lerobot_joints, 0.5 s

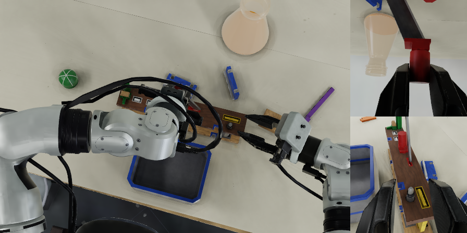R joints -47 -68 46 24 64 -8 70, 314 -130 133, 24 94 -26, 97 -25 -1, 28. L joints -109 43 -82 -12 31 -8 -71, 342 2 184, 71 -2 -70, 3 100 0, 15. Camera 102 -44 918, 25 6 -97, 22 -98 0
{"right_j1.pos": -46.5, "right_j2.pos": -67.6, "right_j3.pos": 45.6, "right_j4.pos": 24.1, "right_j5.pos": 64.1, "right_j6.pos": -8.1, "right_j7.pos": 69.6, "right_grip.pos": 34, "left_j1.pos": -108.7, "left_j2.pos": 43.0, "left_j3.pos": -82.4, "left_j4.pos": -12.2, "left_j5.pos": 31.4, "left_j6.pos": -7.8, "left_j7.pos": -71.0, "left_grip.pos": 19}

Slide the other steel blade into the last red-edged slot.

{"right_j1.pos": -46.5, "right_j2.pos": -67.6, "right_j3.pos": 45.6, "right_j4.pos": 24.1, "right_j5.pos": 64.1, "right_j6.pos": -8.1, "right_j7.pos": 69.6, "right_grip.pos": 34, "left_j1.pos": -108.0, "left_j2.pos": 42.5, "left_j3.pos": -83.1, "left_j4.pos": -11.7, "left_j5.pos": 31.9, "left_j6.pos": -7.4, "left_j7.pos": -70.5, "left_grip.pos": 0}
